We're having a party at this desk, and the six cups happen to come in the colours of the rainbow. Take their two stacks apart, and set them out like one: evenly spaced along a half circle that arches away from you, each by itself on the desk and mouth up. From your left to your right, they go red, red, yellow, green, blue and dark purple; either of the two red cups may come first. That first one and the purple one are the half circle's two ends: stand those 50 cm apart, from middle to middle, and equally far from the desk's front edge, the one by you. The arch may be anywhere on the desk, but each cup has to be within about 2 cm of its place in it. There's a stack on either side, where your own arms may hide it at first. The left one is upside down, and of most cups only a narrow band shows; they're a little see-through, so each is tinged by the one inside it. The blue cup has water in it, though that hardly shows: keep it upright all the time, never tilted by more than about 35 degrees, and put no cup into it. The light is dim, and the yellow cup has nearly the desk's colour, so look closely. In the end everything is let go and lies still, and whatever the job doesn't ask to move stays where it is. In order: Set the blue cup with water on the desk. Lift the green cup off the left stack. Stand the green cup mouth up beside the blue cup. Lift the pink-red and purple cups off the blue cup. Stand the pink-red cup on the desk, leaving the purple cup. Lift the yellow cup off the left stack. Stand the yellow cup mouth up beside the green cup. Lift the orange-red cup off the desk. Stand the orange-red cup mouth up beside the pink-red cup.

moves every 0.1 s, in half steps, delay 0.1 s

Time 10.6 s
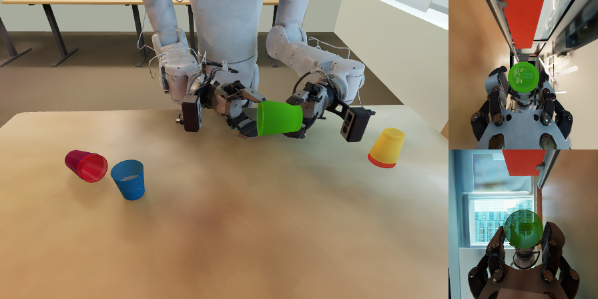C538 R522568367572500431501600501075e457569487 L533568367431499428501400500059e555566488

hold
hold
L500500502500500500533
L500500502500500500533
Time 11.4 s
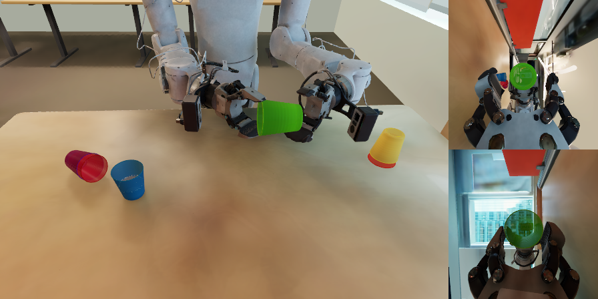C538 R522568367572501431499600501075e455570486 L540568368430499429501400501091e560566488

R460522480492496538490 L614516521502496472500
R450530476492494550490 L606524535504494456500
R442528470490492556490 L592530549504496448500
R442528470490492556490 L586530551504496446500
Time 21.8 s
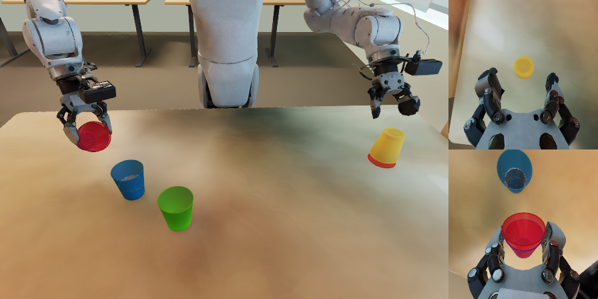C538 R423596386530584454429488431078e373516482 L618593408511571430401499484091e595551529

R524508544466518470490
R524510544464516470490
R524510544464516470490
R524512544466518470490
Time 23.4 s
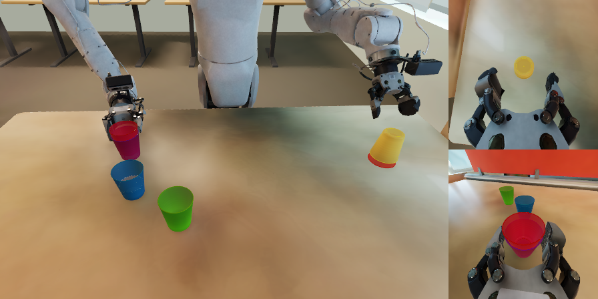C538 R435602402532507406405500467077e378533489 L618593408511571430401499484091e595551529

R502502502
R502502502
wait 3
R500502500500500500528
R500502500500500500528
R500502500500500500520
hold
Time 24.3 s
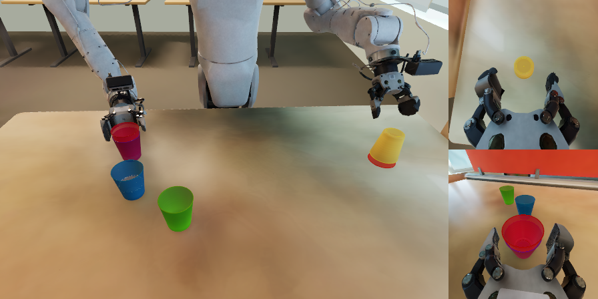C538 R435602402533507406406500467102e378533489 L618593408511571430401499484091e595551529

R498496506510500502500
R496490510520502506500
R494476516536502512500
R494468522548502514500
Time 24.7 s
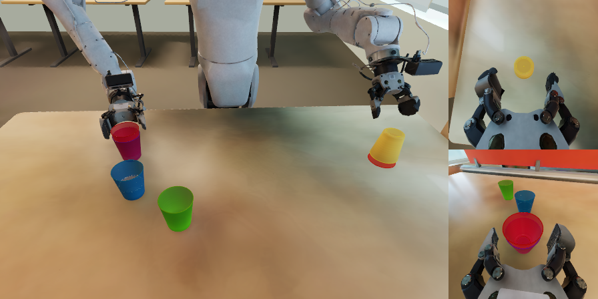C538 R434602404531520407405500468104e375526490 L618593408511571430401499484091e595551529

R494456522550502514500
R496454520550502514500
R496456514540502514500
R496460510532500512500
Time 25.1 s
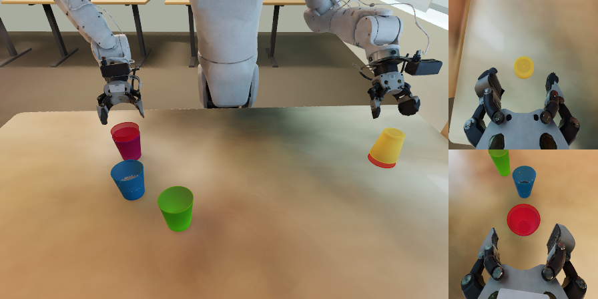C538 R432597409525557422405501470104e370507492 L618593408511571430401499484091e595551529

R498472506524500508500
R498476500516502506500
R500488500508502502500
R502490496
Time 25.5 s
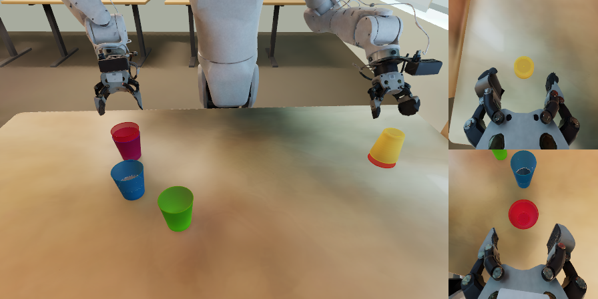C538 R432593412521571433404501471104e369500493 L618593408511571430401499484091e595551529

R500496498
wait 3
R504510488500500500493 L500518490500500498492
R508524478500500500493 L502536480500500498492
R510536468500500500495 L500552474500500500495
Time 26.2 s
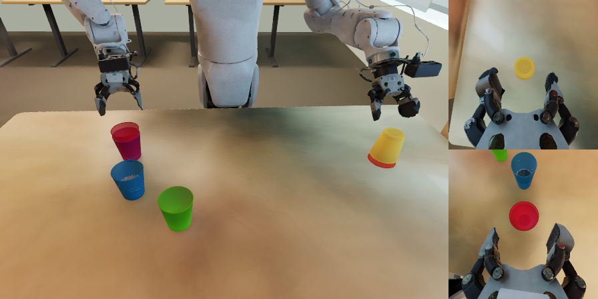C538 R433594410521571433404501471100e369502493 L618595407511571430401500484087e595552528

R510540464 L502558470
R508532470 L500550474
R506524478 L500538480
R502512488500500502465 L500520488500498500461
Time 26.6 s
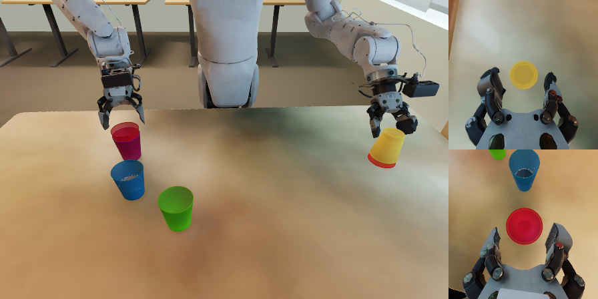C538 R435601404521571433404501471097e370511489 L619605401512570430401500484085e595554523

R500504496500500502465 L500508496500498500461
R498502498500500500478 L498502498500500502475
R500502498500500500488 L500502500500500500487
R500480498500500500488 L500482500500500500487
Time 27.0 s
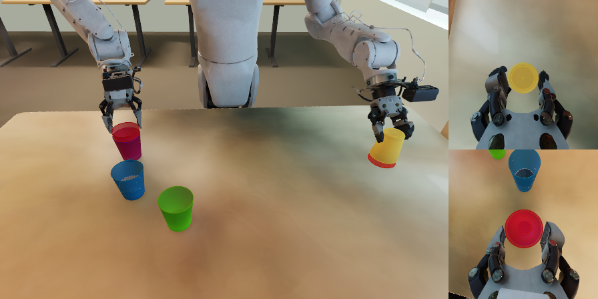C538 R435602403521571433404501471074e371513489 L619606400512570430401500483059e594555522

R498460498500500500488 L500460500500500500487
R498432498 L500430498
R500416498 L500414500
R502420496 L502420498
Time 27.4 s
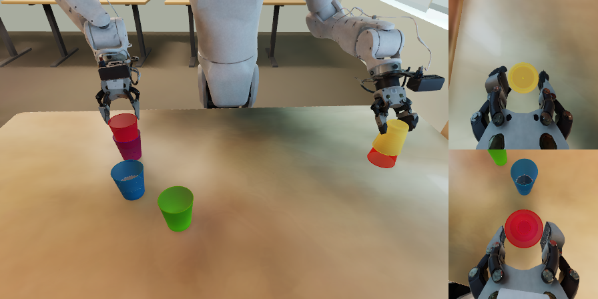C538 R435592404521572434404501471074e370507490 L619597401512571431401500483059e596554522

R500434496 L502434498
R500464498 L502464498
R500488498 L502486498
hold
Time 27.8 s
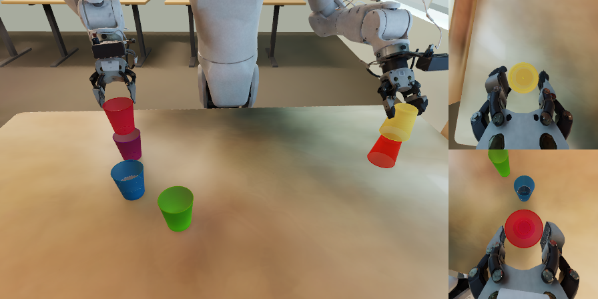C538 R435582403521571433404501471074e369500493 L619587401512571430401500483059e598553522

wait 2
R524498502500498500490
R550494502
R596490493498492498490
R624490485498490498490
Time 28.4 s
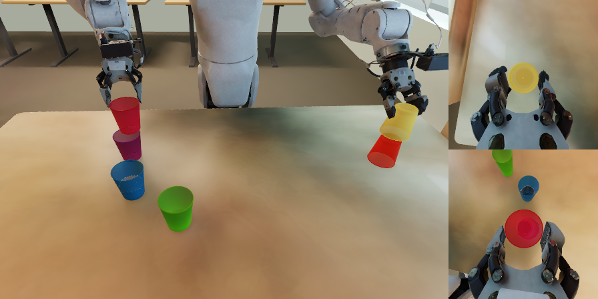C538 R441582403521572433405499470074e371507489 L619587401512570430401500483059e598553522

R632496461498490496490
R629502439500490496490
R625510435500492498490
R630512445498490498490e597598417
